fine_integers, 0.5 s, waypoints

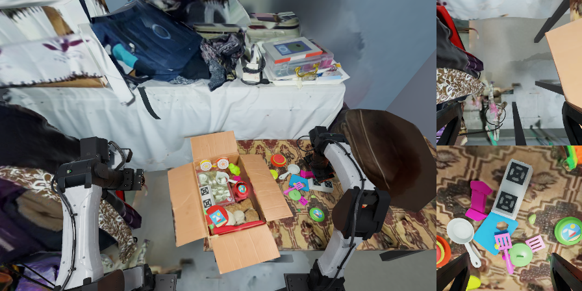R 389 -386 155, 9 -28 -96, -98 -21 -3, 77. L 276 356 294, 45 0 -89, 0 -100 0, 98. Camera -67 44 882, 65 0 -76, -1 -100 0
38919,-38602,15461,22930,-18618,3696,7676,27557,35636,29416,30532,8,7205,9820

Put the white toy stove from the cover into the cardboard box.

39175,-44967,12646,18829,-21705,2950,7700,27549,35637,29420,30532,9,7206,9820
